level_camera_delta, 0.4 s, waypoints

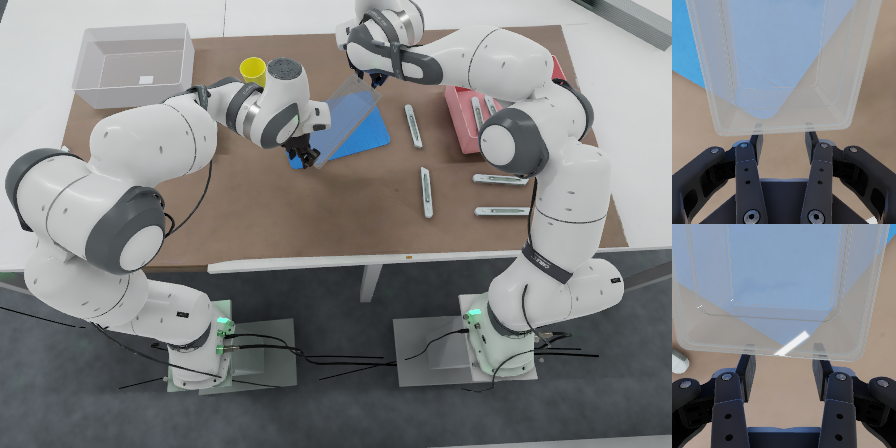R 75 942 816, 0 100 3, -79 -2 62, 46. L -117 966 572, -2 100 -2, 78 0 -63, 45. Camera 1026, -2 93 37, 100 2 0

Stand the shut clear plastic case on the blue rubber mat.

R472520503496503499499 L483496529501501498499
